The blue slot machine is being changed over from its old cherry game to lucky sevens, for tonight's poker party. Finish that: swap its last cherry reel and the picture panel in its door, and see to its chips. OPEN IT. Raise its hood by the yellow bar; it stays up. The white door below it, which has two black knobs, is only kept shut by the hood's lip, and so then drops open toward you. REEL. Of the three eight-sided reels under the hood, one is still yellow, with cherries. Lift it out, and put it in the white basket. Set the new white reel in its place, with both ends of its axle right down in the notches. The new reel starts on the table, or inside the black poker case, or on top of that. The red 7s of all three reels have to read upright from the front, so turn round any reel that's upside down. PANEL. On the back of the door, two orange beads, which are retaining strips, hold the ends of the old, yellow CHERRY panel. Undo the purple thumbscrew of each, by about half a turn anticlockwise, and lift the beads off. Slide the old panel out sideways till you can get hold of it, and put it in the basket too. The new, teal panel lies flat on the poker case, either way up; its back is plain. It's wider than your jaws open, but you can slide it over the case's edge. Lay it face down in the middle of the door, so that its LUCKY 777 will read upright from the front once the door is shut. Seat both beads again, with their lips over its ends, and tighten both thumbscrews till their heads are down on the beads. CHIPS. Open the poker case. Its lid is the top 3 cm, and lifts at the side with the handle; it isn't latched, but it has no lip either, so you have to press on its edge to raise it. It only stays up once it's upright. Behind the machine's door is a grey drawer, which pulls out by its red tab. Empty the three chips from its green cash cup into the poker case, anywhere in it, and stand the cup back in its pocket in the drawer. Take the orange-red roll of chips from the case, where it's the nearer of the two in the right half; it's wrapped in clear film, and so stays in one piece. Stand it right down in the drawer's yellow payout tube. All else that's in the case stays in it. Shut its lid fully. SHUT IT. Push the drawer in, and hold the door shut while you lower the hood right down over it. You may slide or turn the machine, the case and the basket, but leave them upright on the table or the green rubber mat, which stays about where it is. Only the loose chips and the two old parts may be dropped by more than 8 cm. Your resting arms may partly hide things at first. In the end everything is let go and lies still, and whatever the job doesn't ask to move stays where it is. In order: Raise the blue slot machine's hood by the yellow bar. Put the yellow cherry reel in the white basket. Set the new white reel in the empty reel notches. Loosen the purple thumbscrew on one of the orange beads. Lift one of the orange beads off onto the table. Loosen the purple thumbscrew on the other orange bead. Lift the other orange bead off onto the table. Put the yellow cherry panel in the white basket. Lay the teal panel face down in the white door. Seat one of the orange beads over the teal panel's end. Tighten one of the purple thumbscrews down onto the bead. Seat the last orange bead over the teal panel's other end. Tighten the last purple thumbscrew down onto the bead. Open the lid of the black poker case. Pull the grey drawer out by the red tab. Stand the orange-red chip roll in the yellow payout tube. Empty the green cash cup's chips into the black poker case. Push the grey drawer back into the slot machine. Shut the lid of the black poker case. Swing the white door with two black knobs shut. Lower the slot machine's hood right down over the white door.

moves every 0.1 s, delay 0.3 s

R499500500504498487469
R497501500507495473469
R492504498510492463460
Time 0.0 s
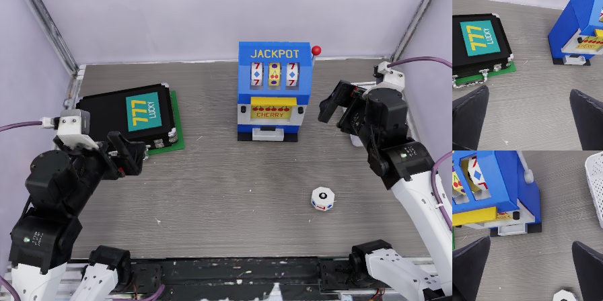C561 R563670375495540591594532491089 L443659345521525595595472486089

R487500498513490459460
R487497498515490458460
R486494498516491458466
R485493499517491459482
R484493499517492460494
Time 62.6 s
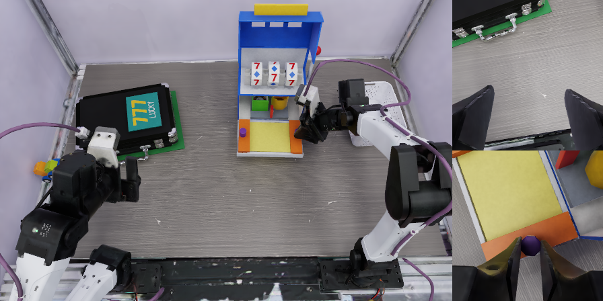C561 R544716385427560533542501591021 L437682337512557581599500486077

R500495502
R501495502
R501495502
R502490507501507500500
R503485511501514499500
R506483516502530501500
R508483518503544502500
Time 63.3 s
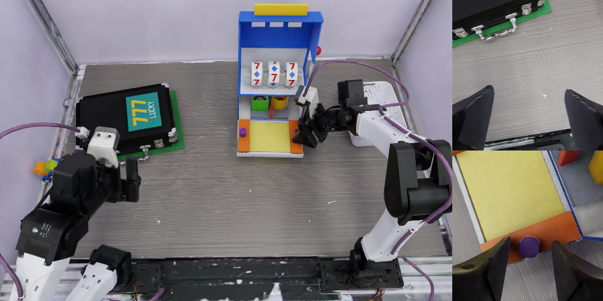C561 R544717385427560532542502591045 L437682337512557581599500486077

R509491511502552503500
R511494511502557504500
R514497510502559504500
R517499508503561504500
R518498505504561503500
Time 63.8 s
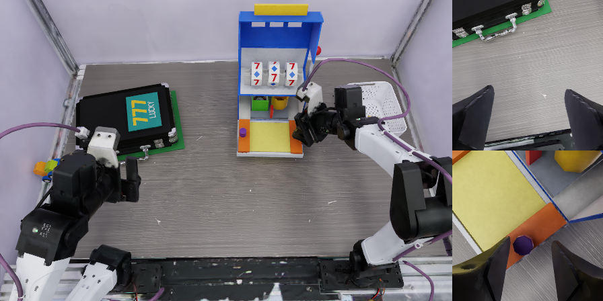C561 R545715387444562556571500571045 L437682337512557581599500486077

R520499502504561503500
R520498501505560502500
R520500498504559502500
R516501499503554500500
R513499501503548500500
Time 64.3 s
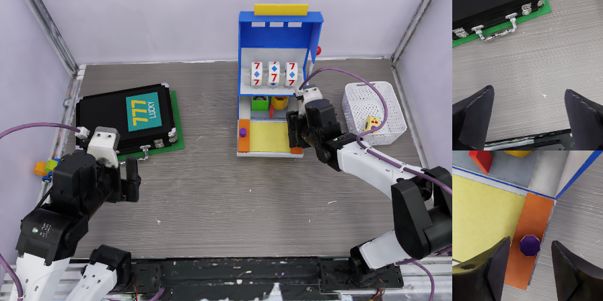C561 R545716387486562577598500518045 L437682337512557581599500486077

R508497503503536499500
R504497503503525499500
R505498501502516498500
R506498500502511498500
R507498500502508497500
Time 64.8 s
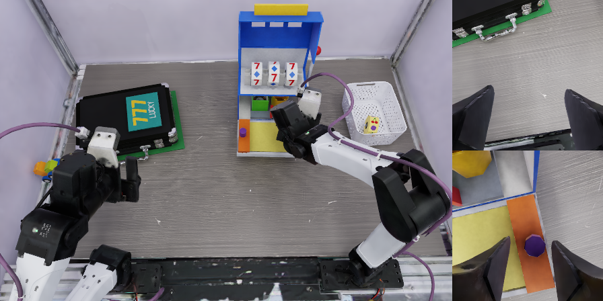C561 R546716388524562575595501469045 L437682337512557581599500486077

R506497501502506497500
R504497502502505497500
R503497502502504497500
R503498502502504497500
R503499501501503498500
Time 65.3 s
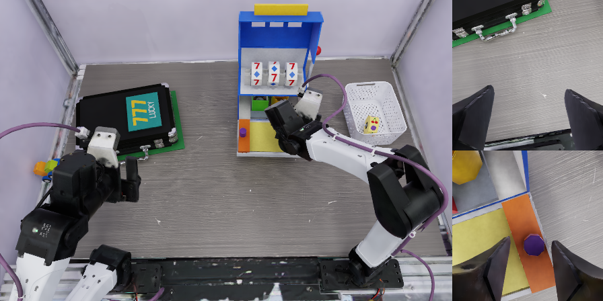C561 R546716388530562573592501461045 L437682337512557581599500486077

R502499500
hold
hold
hold
hold
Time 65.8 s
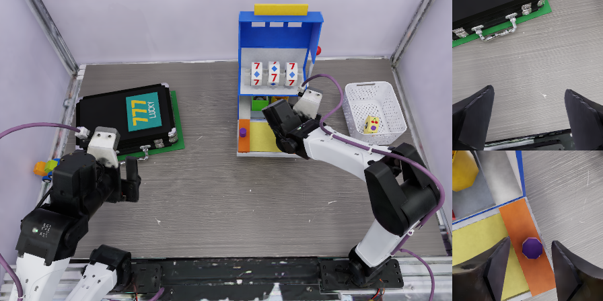C561 R547716388535560572590500457045 L437682337512557581599500486077

hold
R499500500500499500492
R499500500500499500492
R499500500500499500484
R499500500500499500484
R499500500500499500484
R499500500500499500484
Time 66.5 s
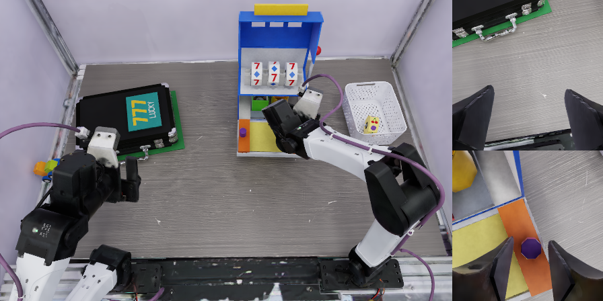C561 R547716388535560572590499457036 L437682337512557581599500486077

R499500500500499500486
R500500500500499500488
R500500500500499500492
R500500500500499500492
R498499502500494500492
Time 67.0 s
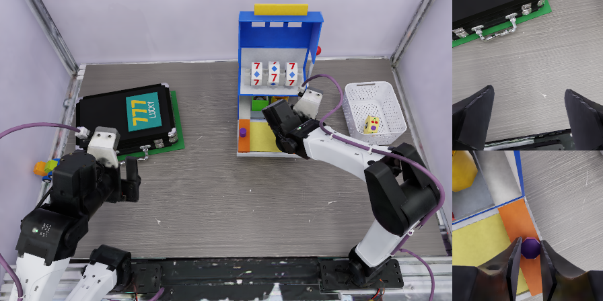C561 R547716388535560572590499457019 L437682337512557581599500486077

R496498505501488500490
R496499504501485501490
R496498504501484503490
R494498503501484504490
R494499503501483504490
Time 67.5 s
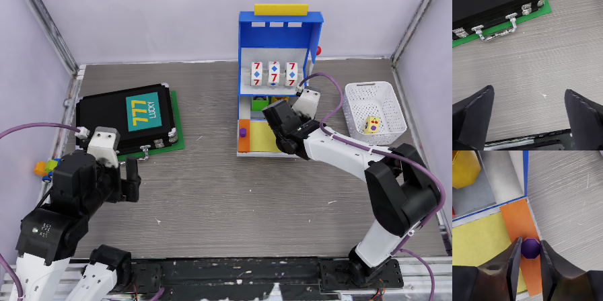C561 R547716388532559574593496462019 L437682337512557581599500486077

R493498502501482504490
R493499502501481504490
R492499502500479503490
R491499501501478503490
R490499501500476503490
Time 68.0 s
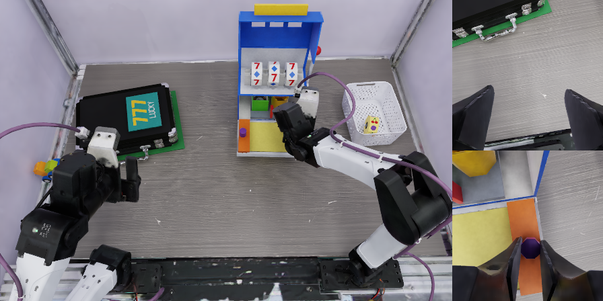C561 R546716388520559578597496478019 L437682337512557581599500486077

R489499500501473504490
R489500499500471504490
R488500498501469504490
R488500497501468504490
R488500496501467503490
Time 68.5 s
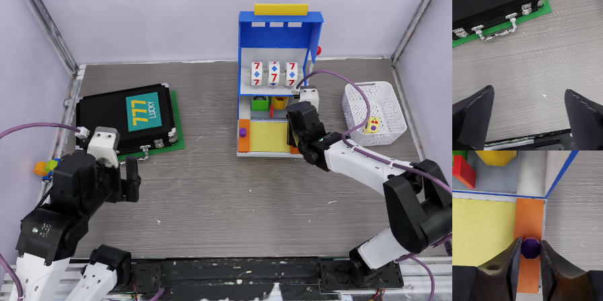C561 R545716388502560580600496500019 L437682337512557581599500486077

R488501495501467503490
R489501494501466503490
R490502493501467503490
R490502493500467503490
R491502493500469503490
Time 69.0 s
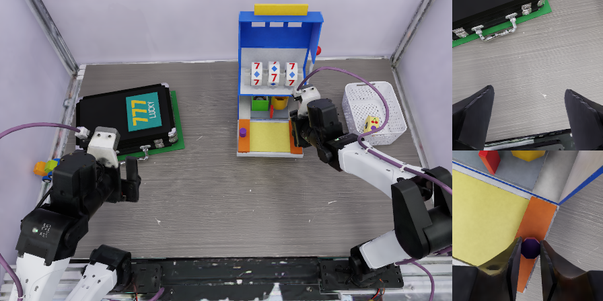C561 R544716388475561575594497534019 L437682337512557581599500486077

R493503493499470502490
R496502497498476502490
R498501500498482502490
R499501500498488502490
R499501500499492502490
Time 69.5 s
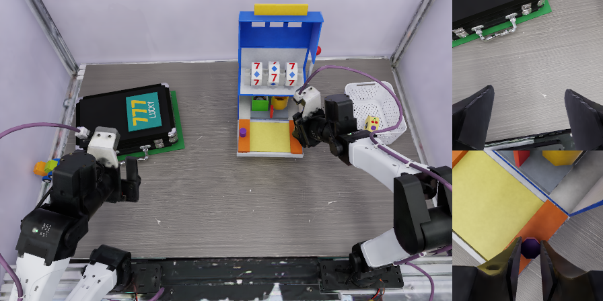C561 R544715387453560565580497560020 L437682337512557581599500486077

R499501500499495502490
R499501501499497502490
R499501501499497502490
R499502501499498503490
R499501501499498502490
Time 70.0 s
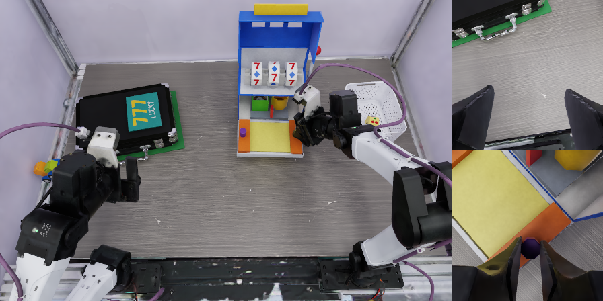C561 R544715386445560558571498570020 L437682337512557581599500486077

hold
R499502500
R499501500
hold
hold
